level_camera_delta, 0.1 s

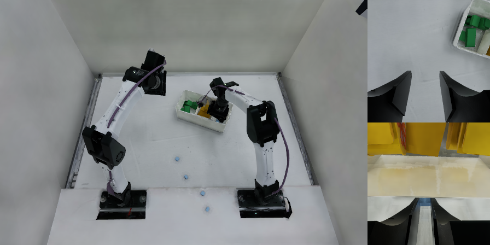R 198 926 582, -11 99 5, 33 -1 95, 14. L -125 699 586, 0 77 64, 100 5 -7, 44. Camera 963, 0 86 52, 100 0 0

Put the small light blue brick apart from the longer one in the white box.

R497501501500500501486 L500500500500500500501
